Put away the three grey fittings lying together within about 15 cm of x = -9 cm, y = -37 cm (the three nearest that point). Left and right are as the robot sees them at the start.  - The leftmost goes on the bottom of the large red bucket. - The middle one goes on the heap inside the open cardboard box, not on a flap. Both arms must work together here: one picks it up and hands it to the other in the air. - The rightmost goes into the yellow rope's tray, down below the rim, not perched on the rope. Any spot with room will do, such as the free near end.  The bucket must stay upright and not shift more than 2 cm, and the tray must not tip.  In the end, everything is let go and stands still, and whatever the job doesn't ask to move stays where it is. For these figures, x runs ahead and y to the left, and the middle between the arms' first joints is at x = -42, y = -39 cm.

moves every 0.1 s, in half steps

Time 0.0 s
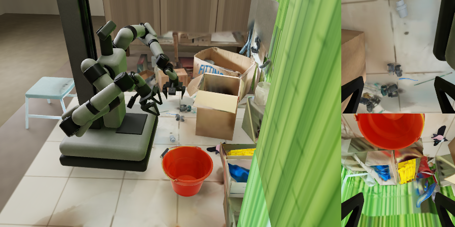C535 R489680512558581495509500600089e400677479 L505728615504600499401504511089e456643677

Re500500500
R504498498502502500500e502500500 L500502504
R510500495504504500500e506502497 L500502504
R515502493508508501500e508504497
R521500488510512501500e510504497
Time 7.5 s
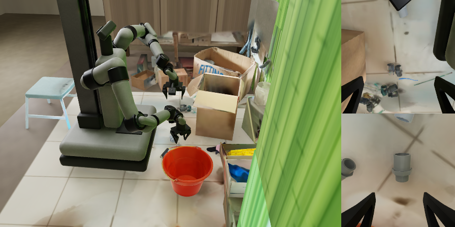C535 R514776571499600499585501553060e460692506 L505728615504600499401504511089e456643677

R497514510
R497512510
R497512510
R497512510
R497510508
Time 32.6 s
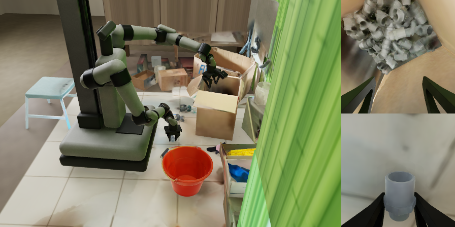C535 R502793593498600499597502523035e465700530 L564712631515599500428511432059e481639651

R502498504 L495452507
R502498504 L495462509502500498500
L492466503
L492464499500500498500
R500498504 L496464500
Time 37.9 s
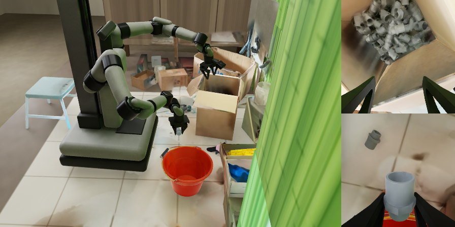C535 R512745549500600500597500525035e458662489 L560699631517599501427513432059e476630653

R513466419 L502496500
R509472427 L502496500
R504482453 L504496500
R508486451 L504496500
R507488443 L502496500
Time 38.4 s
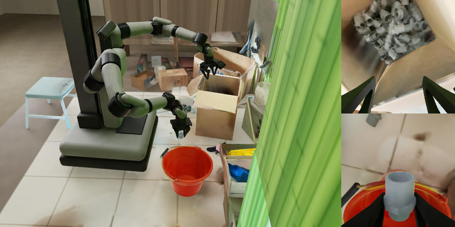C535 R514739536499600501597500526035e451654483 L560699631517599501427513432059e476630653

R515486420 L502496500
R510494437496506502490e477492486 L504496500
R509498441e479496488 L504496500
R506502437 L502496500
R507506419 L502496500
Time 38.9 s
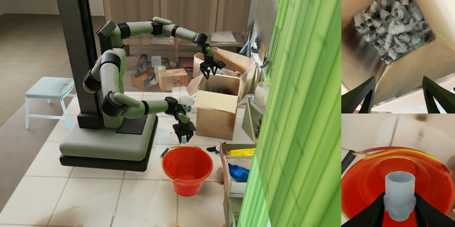C535 R517737521500600500597500526035e445651480 L560699631517599501427513432059e476630653

R508504437 L504496500
R507512447 L504496500
R509520443 L502496500
R515524422 L502496500
R507516445 L502496500
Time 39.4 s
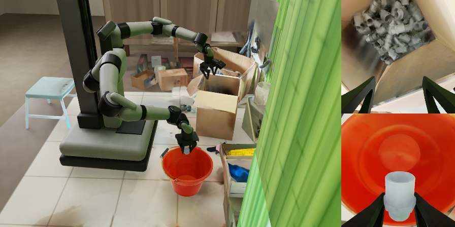C535 R520740506499600499597501524035e443651478 L560699631517599501427513432059e476630653

R505532461 L504496498
R509550463 L504496500
R509564449 L502496500
R503542470 L502496500
R503546490 L504496500
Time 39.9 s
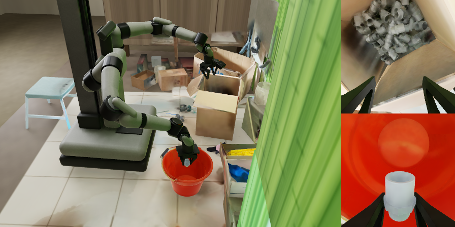C535 R521751497498600499597502523035e444656479 L560699631517599501427513432059e476630653

R508560495 L504496500
R505578490 L502496500
R496556496 L502496500
R500552502 L504496500
R508558499 L504496500
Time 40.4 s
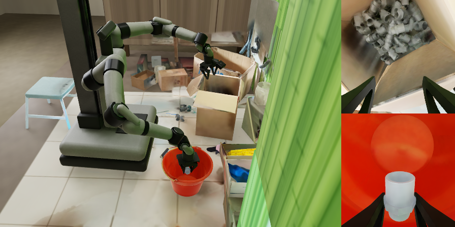C535 R522764496499600499597501524035e447665481 L560699631517599501427513432059e476630653

R504574498 L502496500
R492558503 L502496500
R497554506 L502496500
R506554499 L504496500
R506554497 L504496500
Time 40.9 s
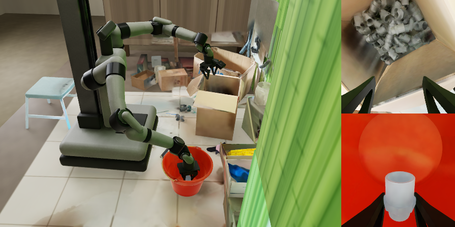C535 R522778496499600499597501524035e450674485 L560699631517599501427513432059e476630653

R494554505 L502496500
R498532504 L502496500
R504522502 L504496500
R504522498 L504496500
R504522496 L502496500
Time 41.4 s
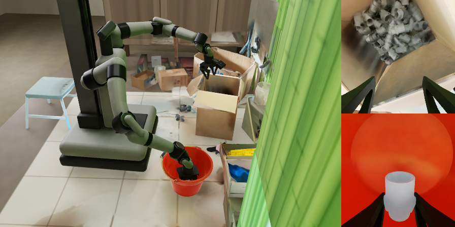C535 R522786496499600499597501524035e452679488 L560699631517599501427513432059e476630653

R498518500 L502496498
R498516500 L502496500
R502514498 L504496502
R502516498 L504496502
R500516498 L502496500
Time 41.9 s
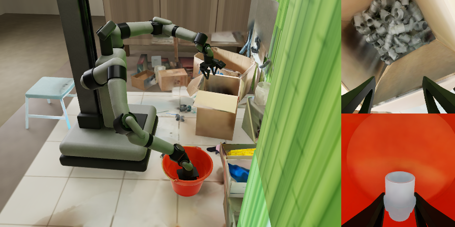C535 R522789496499600500597502524035e452682489 L560699631517599501427513432059e476630653

R500516500 L502496500
R500514500 L504496500
R500510500500500500516 L504496500
R500506498500500500516 L502496500
R502502496500500500514 L502496500
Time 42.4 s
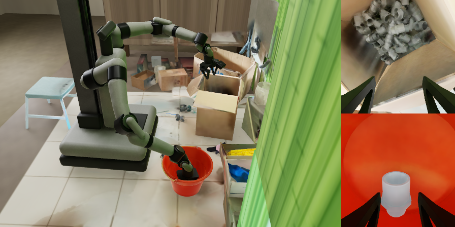C535 R522791497499600500597501524048e453683490 L560699631517599501427513432059e476630653

R502502496 L502496500
R500504496 L504496500
R500504496 L504496500
R500502496 L502496500
R500504498 L502496500
R500504498 L502496500
R500504496 L504496500
R500502496 L504496500
R500502496 L502496500
R500504498
R500504498
hold
R500502498
R500502496
R500502496
R500502496
R500502496
hold
R500502496
hold
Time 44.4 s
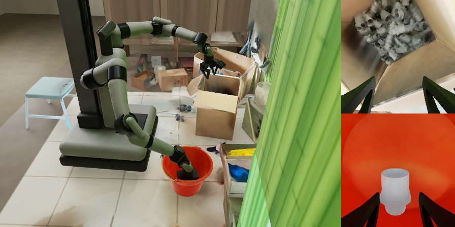C535 R522791496499600500597501524049e453682490 L560698631517598501427513433059e476630653

hold
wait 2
R500454500
R500406500
R503374494
R508370481496504498500
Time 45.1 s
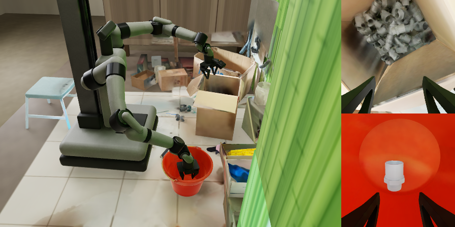C535 R523774498500600501597500525049e449672484 L560698631517598501427514433059e476630653

R499376484496510500500
R491382493498514502500
R484386505498518502500
R483386516498520502500
R474422541498516502512
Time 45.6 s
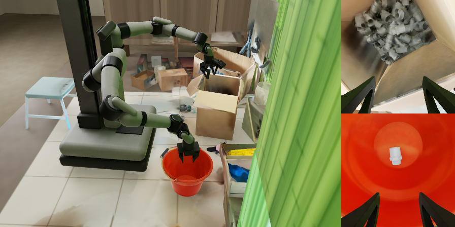C535 R522746500501600500599499511051e444655478 L560698631517598501427514433059e476630653

R467458553498514502512
R456482566503512506507
R470490543502508504500
R477490538500508500500
R470494549498510500500
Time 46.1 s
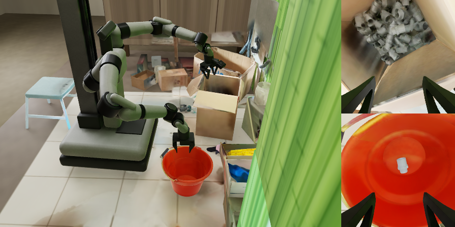C535 R515741511500600499600500501060e443651478 L560698631517598501427514433059e476630653

R459500576502508502500
R473500555502506502500
R477496552502506502500
R471496559500510502500
R461498580502508502500
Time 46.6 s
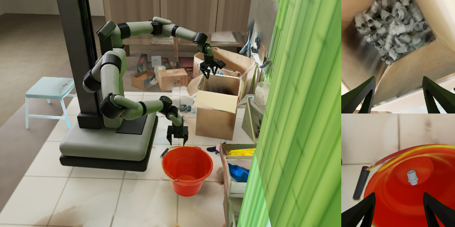C535 R508741525499600499600501493060e445654480 L560698631517598501427514433059e476630653

R473498559
R475500552502504500500
R469500559500510500500
R459500580502508504500
R469500559
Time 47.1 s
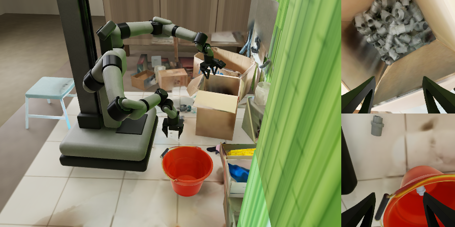C535 R503741539500600499599500487060e451660484 L560698631517598501427514433059e476630653

R470512551502506502500
R465522553500512502500
R453530577504508504500
R467518555504504504500
R475530538502506502500
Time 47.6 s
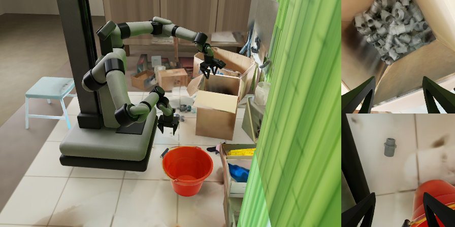C535 R497746551500600501598500480060e456672489 L560698631517598501427514433059e476630653

R479548532498512500500
R472566543500512504500
R478544528500508504500
R485544515500508502500
R495558507500510500500e491542517
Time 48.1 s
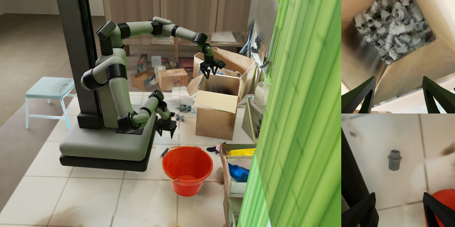C535 R494758557500600500596500471060e455685495 L560698631517598501427514433059e476630653

R487572507500510502500e486548521
R485552509500506504500
R493538513502504502500
R499536508502504500500
R498534504500506500500
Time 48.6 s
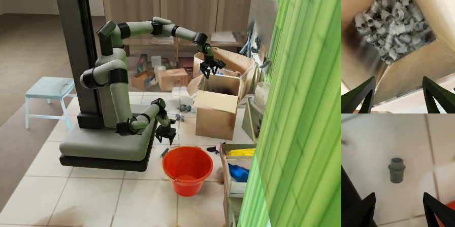C535 R493771559499600500594501466060e453694499 L560698631517598501427514433059e476630653

R490530505
R497522506
R500518504500502500500
R500514502
R500512504
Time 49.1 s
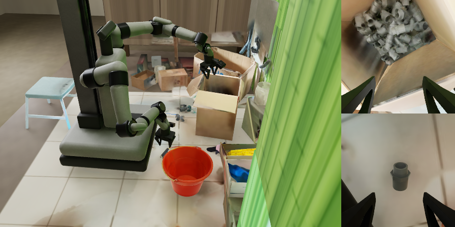C535 R492776559498600500593502464060e451697501 L560698631517598501427514433059e476630653

R500512502500502498500
R498512502
R496512502e502500502
R498508502e506494501
hold
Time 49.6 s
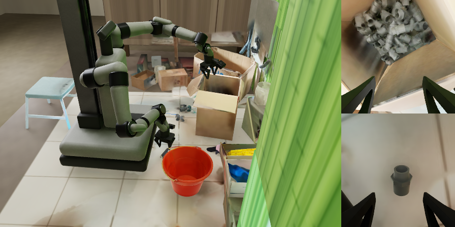C535 R492779560499600500593501462060e451698502 L560698631517598501427514433059e476630653

R502496502
R498498504
hold
hold
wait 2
R500522498
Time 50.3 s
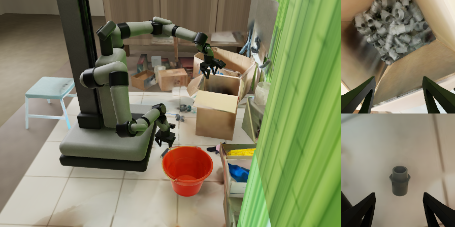C535 R492779560499600500593501463060e451698502 L560698631517598501427514433059e476630653

R500540498
R500542496
R498526500
R502518502
R504520500
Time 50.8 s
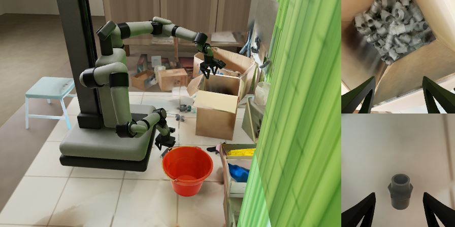C535 R492786560499600500593501463060e450700504 L560698631517598501427514433059e476630653

R502522500
R502514500
R504510500
R504510500
R502514498
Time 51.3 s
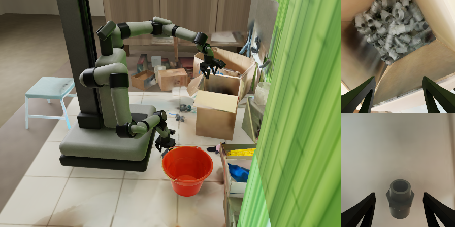C535 R492790560499600500593501463060e450702505 L560698631517598501427514433059e476630653

R500514500e506498503
R502514500e506498503
R502508500
R502502502500500500460
R502500502500500500460
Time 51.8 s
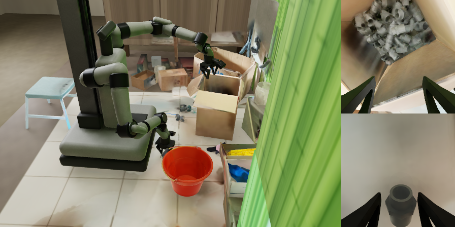C535 R492792560499600500593501462041e451702506 L560698631517598501427514433059e476630653

R502500500500500500460
R500500498500500500466
R500500498500500500466
R500500498500500500466
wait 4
R508454499
R516408497500500498490
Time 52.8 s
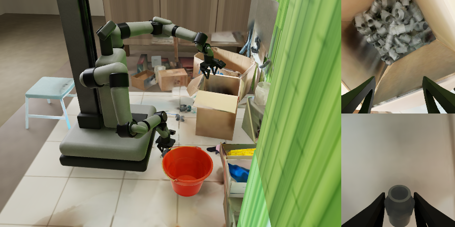C535 R493787560499600501593501463035e451701505 L560698631517598501427514433059e476630653

R545388490501508486490
R561400482502518474490
R566414474499522472490
R560422478502520474490
R568422478501520472490
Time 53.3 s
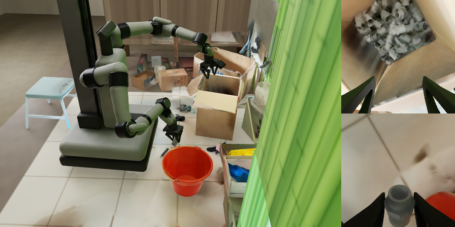C535 R510762557522597502584481450035e451698500 L560698631517598501427514433059e476630653

R574418475501520472490
R576424469501520472490
R578426469501522472490
R573438465506526475490
R573446463510526481490
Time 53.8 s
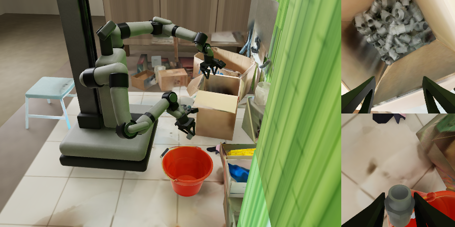C535 R531743548546589497565464433035e452699501 L560698631517598501427514433059e476630653

R563460460513526487490
R555470467513526491490
R542484472512522495490
R541488470512522497490
R549486461514524495490
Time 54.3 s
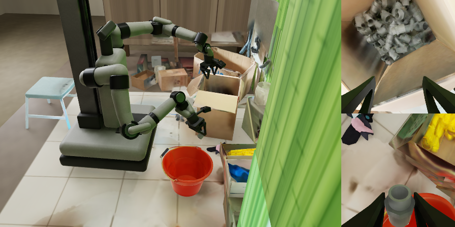C535 R545735538553585495546467418035e454703506 L560698631517598501427514433059e476630653

R549486459512522495490
R547488466514520495490
R549488465516522495490
R549484463513522493490
R551488467513520493490
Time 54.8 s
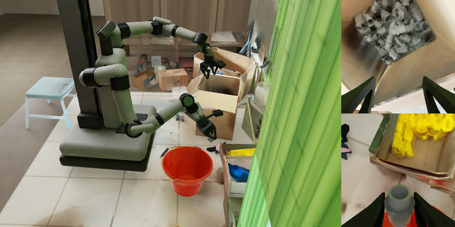C535 R558733527556582494527475407035e458704512 L560698631517598501427514433059e476630653

R557486465513522493490
R553484463511522493490
R558492475508514495490
R566500476504508496490
R558500477504506498490e538458503
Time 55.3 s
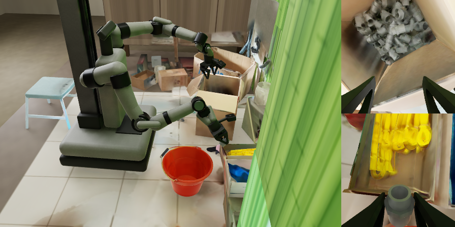C535 R572733519559581492514480403035e466699518 L560698631517598501427514433059e476630653

R557504483e540452502
R565512482
R557514487
R538526497
R528536503
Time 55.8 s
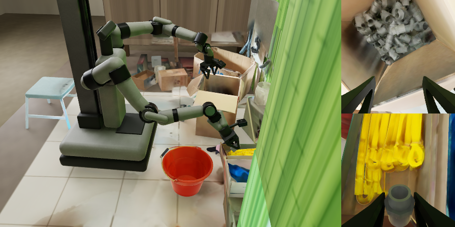C535 R585737515560580491512480403035e475689521 L560698631517598501427514433059e476630653

R512532503
R502532504
R502532504
R501532506
R499528506
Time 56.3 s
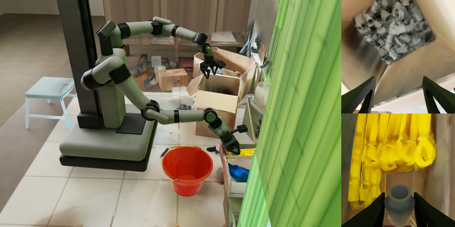C535 R586746515559580491512480403035e477688524 L560698631517598501427514433059e476630653

R498522504
R500520502
R500514502
R498512504
R503506506
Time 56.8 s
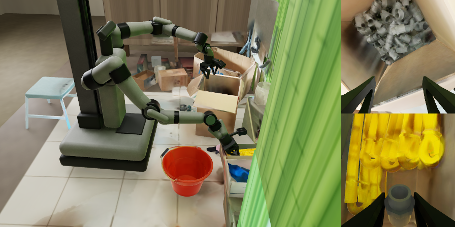C535 R586750515559580491512480403035e477687525 L560698631517598501427514433059e476630653

R500510504
R500512502
R500512504
R501506506
R503502506502500500514
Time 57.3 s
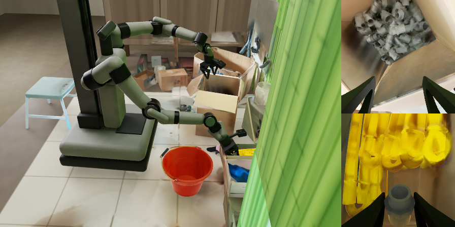C535 R586752515559580491512480403035e478687526 L560698631517598501427514433059e476630653

R502500502502500500510
R500500502502500500509
hold
hold
R500498504
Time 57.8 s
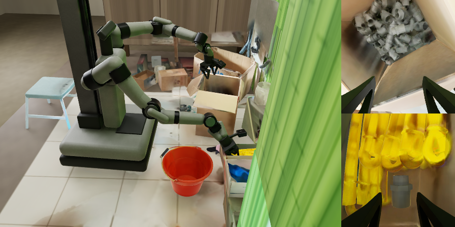C535 R586752515560580491512480403043e478687526 L560698631517598501427514433059e476630653

R500496504
hold
R496506500
R494508501
R496508500
R496508500
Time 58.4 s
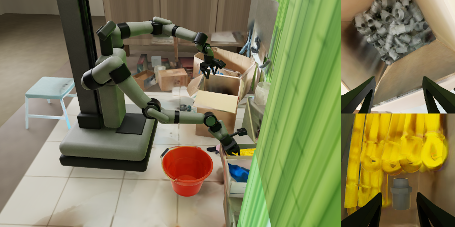C535 R587751515560579491512480403043e478687526 L560698631517598501427514433059e476630653

R494508501
R496504502
R498502502
hold
R498504502
R496504500
R496504500
R496504500
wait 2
R498504502
R498504502
R498504502
R496506498
R496506500
R496506500
R496504500
R498502500
hold
R498488502
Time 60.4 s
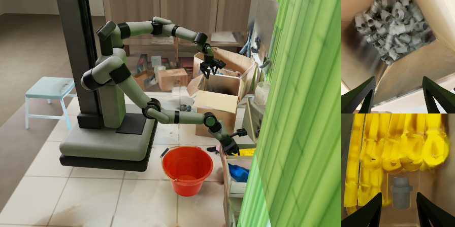C535 R587751515560580492512481403043e478687525 L560698631517598501427514433059e476630653

R498472500
R498462498
R496464498
R486442499
R478420500
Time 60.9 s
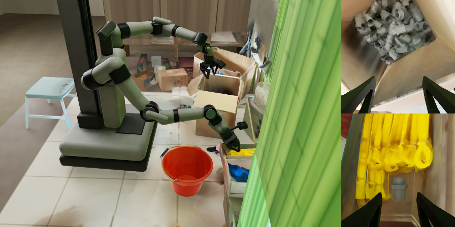C535 R585739516560580493512482402043e475690522 L560698631517598501427514433059e476630653

R456416502
R432428502
R412452508
R406466506497500506500
R444482501
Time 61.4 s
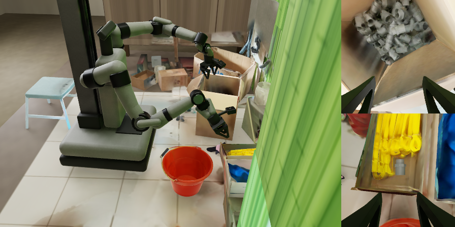C535 R569720519560580493513482403043e466698515 L560698631517598501427514433059e476630653

R482496496
R495506492
R497504494
R497504494
R498504496
R498504496
R497504494
R497504494
R498504496
R498504496
R497504494
R497504494
R498504496
R498504496
R498504496
R497504494
R497504494
R498504496
R498504496
R498504496
R498504496
R498504496
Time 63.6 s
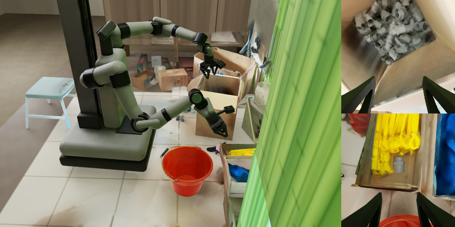C535 R568720519560580492513481403043e465698514 L560698631517598501427514433059e476630653

hold
hold
hold
hold
hold
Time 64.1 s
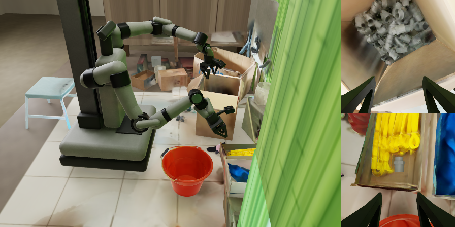C535 R568720518560580492513481403043e465698514 L560698631517598501427514433059e476630653

hold
hold
hold
hold
hold
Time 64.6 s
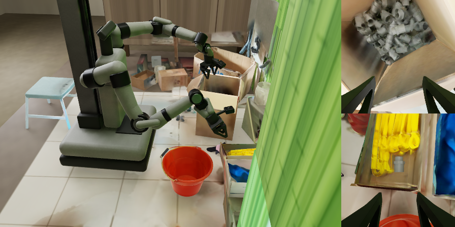C535 R568720518560580492513481403043e465698514 L560698631517598501427514433059e476630653

hold
hold
hold
hold
hold
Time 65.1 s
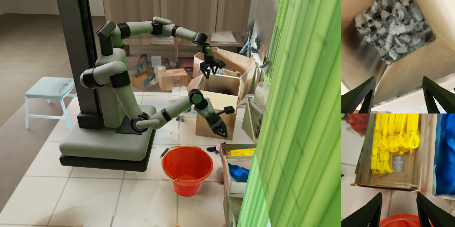C535 R568720518560580492513481403043e465698514 L560698631517598501427514433059e476630653

done
